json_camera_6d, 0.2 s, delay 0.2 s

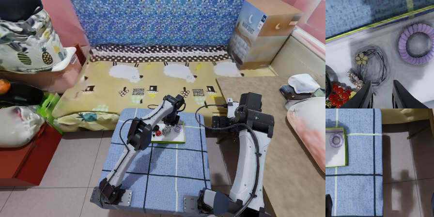R 277 79 642, 3 17 99, 100 7 -4, 98. L 50 110 947, 1 59 81, 95 25 -19, 22. Camera 869, 2 -63 -78
{"right": {"position": [0.277, 0.079, 0.642], "rotation": [0.076, -0.983, 0.165, 0.997, 0.070, -0.038], "gripper": 0.098}, "left": {"position": [0.050, 0.110, 0.947], "rotation": [0.314, -0.767, 0.560, 0.949, 0.248, -0.193], "gripper": 0.022}}

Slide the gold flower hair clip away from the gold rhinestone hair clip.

{"right": {"position": [0.277, 0.079, 0.642], "rotation": [0.076, -0.983, 0.164, 0.997, 0.070, -0.039], "gripper": 0.098}, "left": {"position": [0.054, 0.128, 0.970], "rotation": [0.221, -0.776, 0.591, 0.975, 0.176, -0.134], "gripper": 0.021}}
